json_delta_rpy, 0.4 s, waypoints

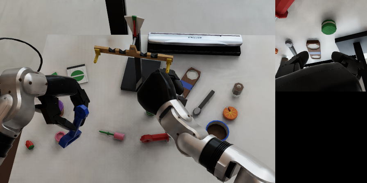R 375 -77 46, 52 -37 -77, 58 81 0, 48, tips -15 48 127, -16 105 125, -48 37 56. L 261 121 118, -71 -40 -57, 70 -46 -55, 14, tips 20 75 120, 24 96 125, 51 43 48. Camera -3 -26 708, 50 2 -87, -2 -100 -4

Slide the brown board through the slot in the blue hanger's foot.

{"right": {"position": {"x": -0.9, "y": 7.5, "z": 1.2}, "rotation": {"roll": -0.2, "pitch": -0.5, "yaw": 1.2}, "grip": 0.57, "thumb": {"thumb_x": 0.1, "thumb_y": 0.9, "thumb_z": -0.1}, "index": {"index_x": 0.2, "index_y": -0.7, "index_z": -0.1}}, "left": {"position": {"x": 5.3, "y": -11.6, "z": 16.6}, "rotation": {"roll": -9.1, "pitch": 11.8, "yaw": 4.9}, "grip": 0.00, "index": {"index_x": 0.0, "index_y": 0.1, "index_z": 0.0}}}
